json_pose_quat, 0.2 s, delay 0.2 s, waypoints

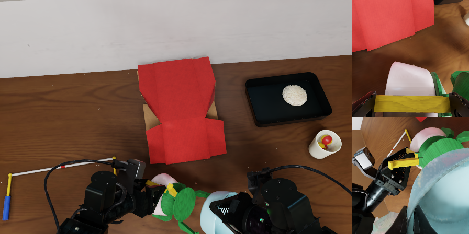R 177 -84 268, 43 65 -63, -35 -53 -78, 6. L 265 55 145, 46 -68 -56, -47 -73 50, 61. Camera 69 3 896, 47 -3 -88, -8 -100 -1
{"right": {"position": [0.177, -0.084, 0.268], "rotation": [0.411, -0.865, 0.259, -0.124], "gripper": 0.006}, "left": {"position": [0.265, 0.055, 0.145], "rotation": [0.339, 0.872, -0.144, 0.321], "gripper": 0.061}}

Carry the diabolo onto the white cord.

{"right": {"gripper": 0.000}, "left": {"position": [0.269, 0.054, 0.149], "rotation": [0.341, 0.870, -0.144, 0.327], "gripper": 0.047}}
